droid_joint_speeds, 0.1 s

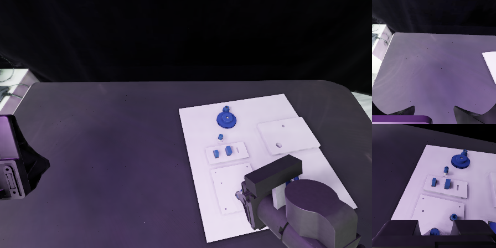R joints 20 72 27 5 0 0, 297 -143 37, 73 26 -63, 33 -94 0, 12. L joints 1 71 71 -42 -1 1, 332 255 214, 74 2 -68, 1 -100 -2, 73. Camera 215 6 491, 55 -5 -84, -8 -100 1

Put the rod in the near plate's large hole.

[0.01, -0.11, 0.03, -0.05, 0.01, 0.02, 1.00, 0.00, 0.00, 0.00, 0.00, 0.00, 0.00, 0.00]
